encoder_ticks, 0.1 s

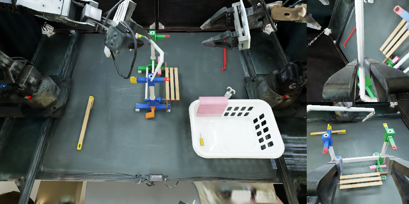R joints -14 -47 52 31 16 -34, 44 -145 300, 7 94 -33, 100 -7 2, 59. L joints -4 -15 22 26 31 37, 24 24 299, 16 -80 -57, -45 45 -77, 9. Camera -399 -5 674, 50 2 -87, 1 -100 -2
1888,1518,2638,2404,2227,1662,59,2003,1876,2300,2345,2405,2469,9

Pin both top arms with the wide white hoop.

1888,1518,2638,2404,2227,1662,60,2058,1853,2368,2378,2246,2541,0
